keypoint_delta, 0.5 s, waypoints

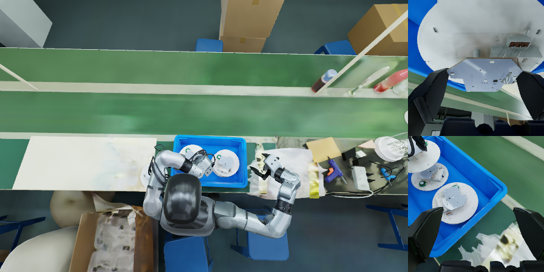R 269 813 161, -57 59 58, 72 2 69, 82. L -39 906 191, -31 91 29, -69 -1 -72, 76. Camera 1041, 2 94 33, 100 -2 0

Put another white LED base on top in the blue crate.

R500500500500500500499500500 L500554499512502515494498494
